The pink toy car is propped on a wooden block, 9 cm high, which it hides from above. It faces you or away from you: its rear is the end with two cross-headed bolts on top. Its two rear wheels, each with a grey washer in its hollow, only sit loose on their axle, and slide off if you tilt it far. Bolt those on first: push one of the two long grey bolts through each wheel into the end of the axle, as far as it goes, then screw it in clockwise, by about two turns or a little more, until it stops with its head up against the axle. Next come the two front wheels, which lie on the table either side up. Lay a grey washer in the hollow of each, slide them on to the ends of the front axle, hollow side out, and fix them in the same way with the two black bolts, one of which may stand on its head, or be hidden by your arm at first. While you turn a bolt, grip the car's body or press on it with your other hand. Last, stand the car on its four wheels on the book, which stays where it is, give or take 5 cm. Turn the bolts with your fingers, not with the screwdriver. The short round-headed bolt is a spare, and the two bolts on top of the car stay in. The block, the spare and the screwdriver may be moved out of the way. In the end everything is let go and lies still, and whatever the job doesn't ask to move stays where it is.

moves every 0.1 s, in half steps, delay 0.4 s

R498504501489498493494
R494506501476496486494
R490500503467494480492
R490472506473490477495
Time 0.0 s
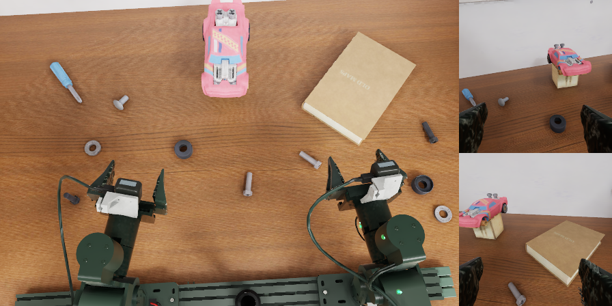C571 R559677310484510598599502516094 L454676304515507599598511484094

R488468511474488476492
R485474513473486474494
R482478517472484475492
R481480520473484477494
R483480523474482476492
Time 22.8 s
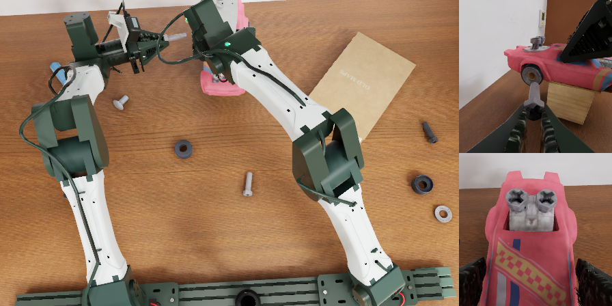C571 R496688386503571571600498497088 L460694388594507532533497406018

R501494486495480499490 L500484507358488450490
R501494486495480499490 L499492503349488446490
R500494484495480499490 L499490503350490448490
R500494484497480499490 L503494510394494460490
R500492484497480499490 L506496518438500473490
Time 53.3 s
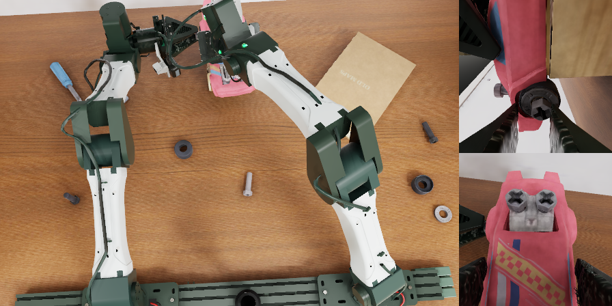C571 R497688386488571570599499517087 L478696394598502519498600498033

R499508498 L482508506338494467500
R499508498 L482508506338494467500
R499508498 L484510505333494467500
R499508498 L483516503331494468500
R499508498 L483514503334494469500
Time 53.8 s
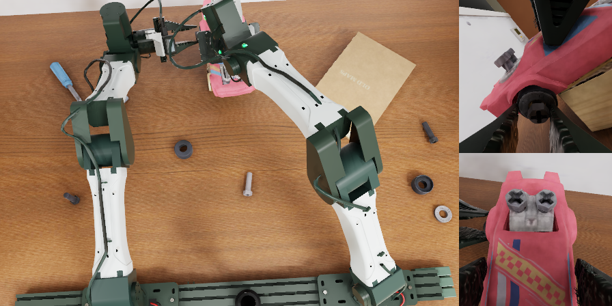C571 R497688386488571570599499517087 L478696394598502518513559420033

R499508498 L482508506340494467500
R499508498 L482504506343494468500
R499508498 L484508505336494468500
R499508498 L484512505334494469500
R499508498 L489510504382496476500
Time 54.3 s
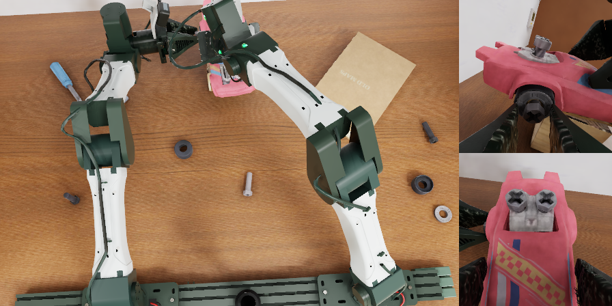C571 R497688386488571570599499517087 L478696394598502518517464408033

R499508498 L493504504432498486500
R499508498 L499508503461498492500
R499508498 L504514500476500495500
R499508498 L504512500487500498500
R499508498 L502514499490500499500
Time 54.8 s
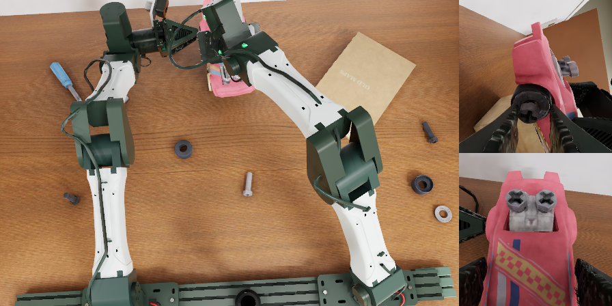C571 R496688386488571570599499517087 L478695394598501518507405468033

R499508498 L502516499493500500500
R499508498 L501512502
R499508498 L501512502
R499508498 L501512502
R499508498 L501510502
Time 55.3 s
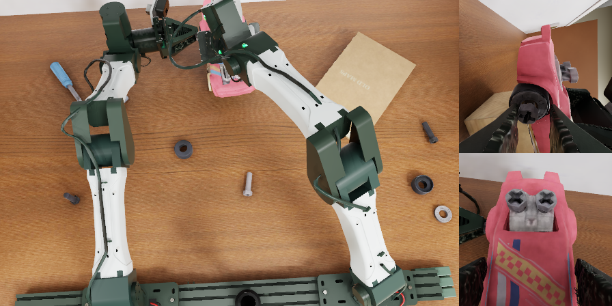C571 R496688386488571570599499517087 L478695394598501518505402480033

R499508498 L501510502
R499508498 L501510502
R499508498 L498510501
R499508498 L498510501
R499508498 L498510501
R499508498 L498510501
R499508498 L500512500
R499508498 L500510500
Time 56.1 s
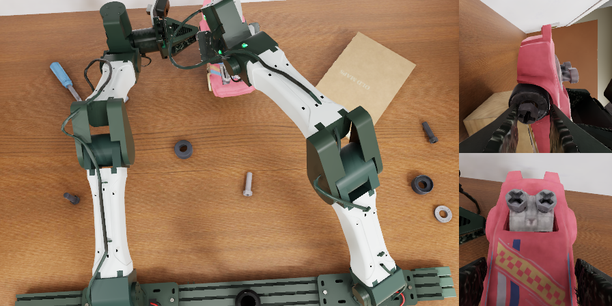C571 R496688386488571570599499517087 L478695394598501518505402481033

R499508498 L500506500
R499508498
R499508498
R499508498
R499508498 L500500500535500505500
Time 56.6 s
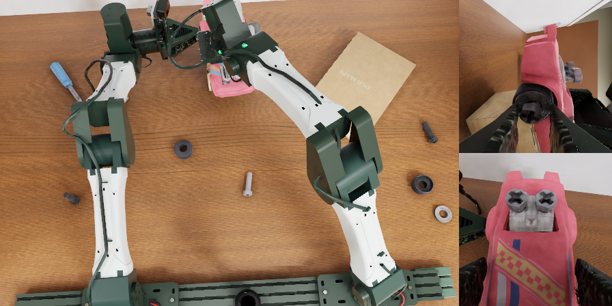C571 R496688386488571570599499517087 L478697395598502518505402482033

R499508498 L500498500570502513500
R499508498 L501502497560502512500
R499508498 L502502496542502508500
R499508498 L502496499525502504481
R499508498 L502496499513502502481
R499508498 L502496499507500500491
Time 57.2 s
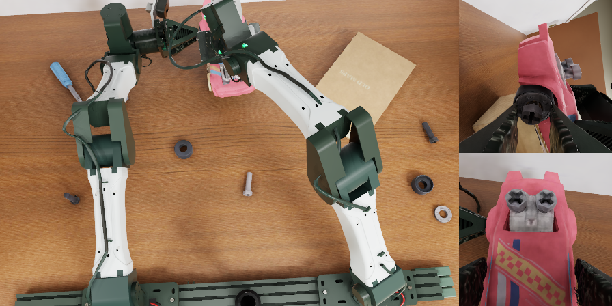C571 R496688386488571570599499517087 L478697395598501518508406467033

R499508498
R499508498 L502500499546502508500
R499508498 L501502497588502516500
R499508498 L501500497627502524507
R499508498 L502500499647502526500
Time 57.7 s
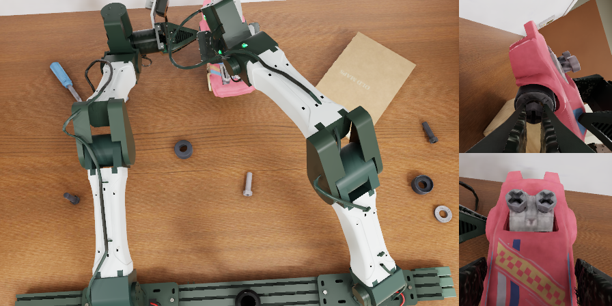C571 R496688386488571570599499517087 L478696395598501518510413452019

R499508498 L502500499655502528500
R499508498 L502500499658502529500
R499508498 L501500497659502528500
R499508498 L501500497660502530500
R499508498 L501502497659502528500
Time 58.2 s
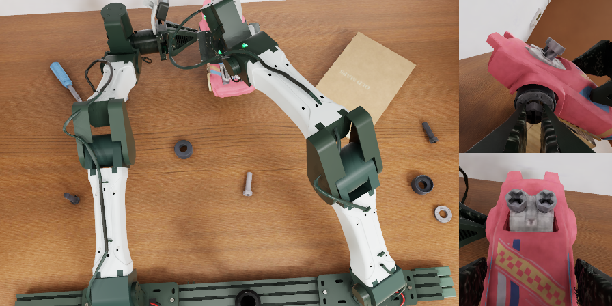C571 R496688386488571570599499517087 L478697394598502517516456412019

R499508498 L499502498660502530500
R499508498 L500502500659502528500
R499508498 L500500500662502529500
R499508498 L498500501662502529500
R499508498 L498500501662502529500
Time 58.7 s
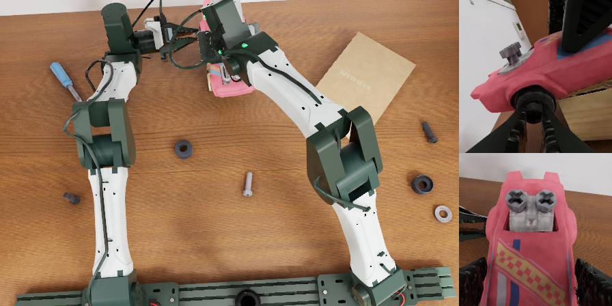C571 R497688386488571570599499517087 L479697394599502517513552416018

R499508498 L498500501616500521500
R499508498 L498500501570500513500
R499508498 L498500501531498505516
R499508498 L498498501514498504516
R499508498 L489500502503496501509
